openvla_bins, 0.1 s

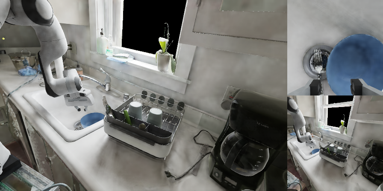R -427 98 975, 11 91 40, 98 -4 -19, 39. Camera 496, 12 -90 -43

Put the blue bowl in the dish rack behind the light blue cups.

124 139 133 128 128 128 86
